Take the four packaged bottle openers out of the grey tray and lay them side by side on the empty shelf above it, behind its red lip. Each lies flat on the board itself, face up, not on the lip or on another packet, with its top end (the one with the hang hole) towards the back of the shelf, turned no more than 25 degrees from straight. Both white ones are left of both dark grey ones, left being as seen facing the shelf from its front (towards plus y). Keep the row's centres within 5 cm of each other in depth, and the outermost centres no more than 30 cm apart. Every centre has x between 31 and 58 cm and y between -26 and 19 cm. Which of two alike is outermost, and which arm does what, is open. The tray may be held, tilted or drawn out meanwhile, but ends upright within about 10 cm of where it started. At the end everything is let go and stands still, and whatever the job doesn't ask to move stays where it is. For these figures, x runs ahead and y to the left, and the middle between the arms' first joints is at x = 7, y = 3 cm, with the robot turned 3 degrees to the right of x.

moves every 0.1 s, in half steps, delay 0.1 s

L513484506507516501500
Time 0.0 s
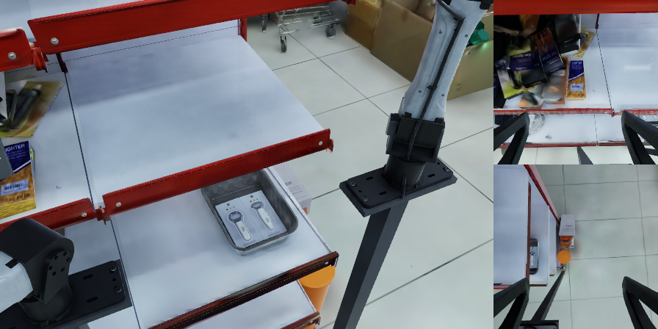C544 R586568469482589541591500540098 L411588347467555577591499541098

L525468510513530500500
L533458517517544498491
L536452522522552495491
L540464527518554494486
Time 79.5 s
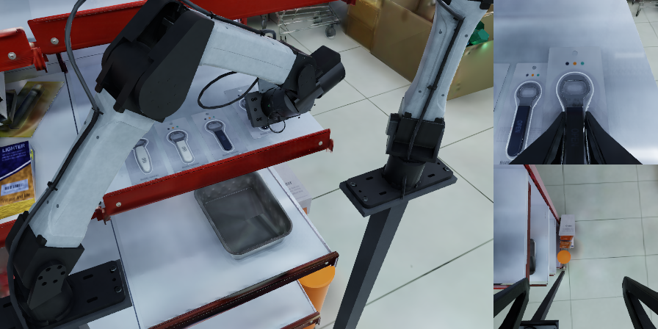C544 R586568469482589541591500540098 L509632430468565569591501541022

L503550513490502497490
L500548513490502497490
L501542511491502495490
L503538513492502494490
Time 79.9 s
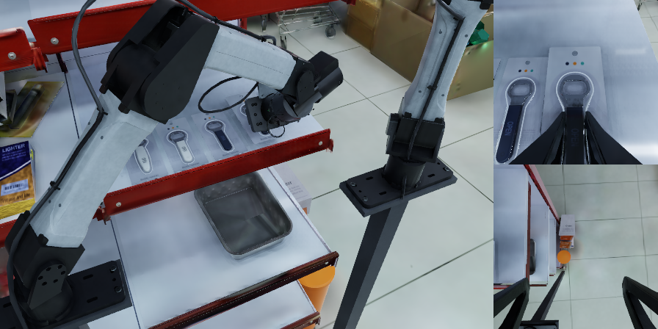C544 R586568469482589541591500540098 L509637430468567567591502541022

L503538513492502494490
L500538510493502496490
L499536507493500496490
L499530507494500498490
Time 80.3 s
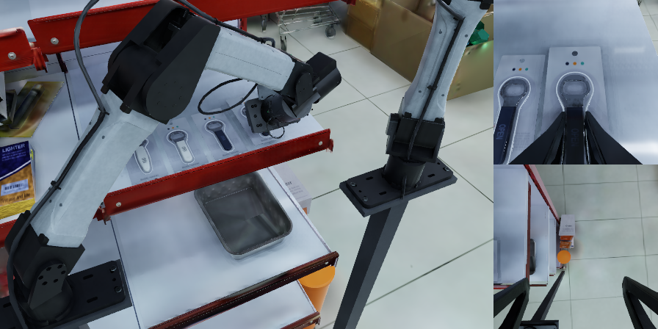C544 R586568469482589541591500540098 L509638431469568566591502541022

L501526506494500498490
L501524506494500498490
L501522506495500496490
L498518506
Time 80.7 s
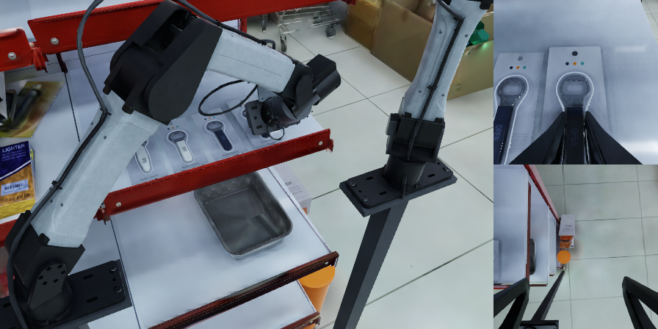C544 R586568469482589541591500540098 L509640431469569566591502541022

L499512504
L500506503
L501504498
hold
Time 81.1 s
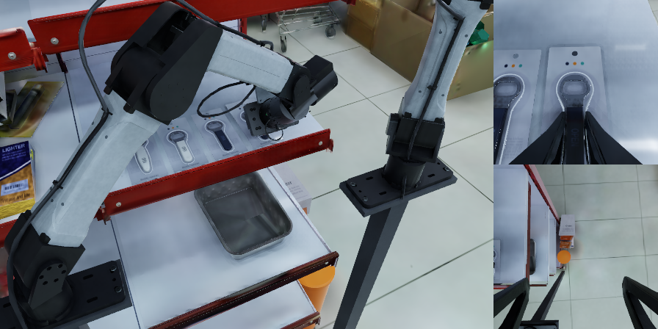C544 R586568469482589541591500540098 L509641432470570565591501541022

hold
hold
L500502497499502502525
L500502497499500502525
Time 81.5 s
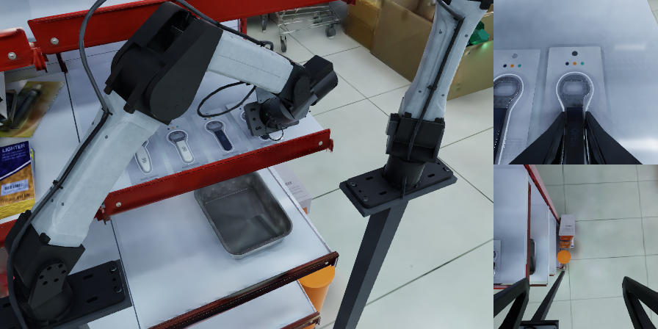C544 R586568469482589541591500540098 L509641432470570565591501541027

L500502497499500502518
hold
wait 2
L502480501503500497500
L505458504506500492500
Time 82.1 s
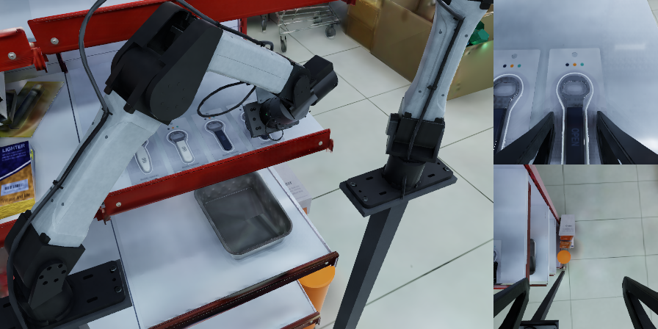C544 R586568469482589541591500540098 L509641432470570565591501541045

L512444479507500495500
L520430454506502499500
L520424444
L521418430508500499500
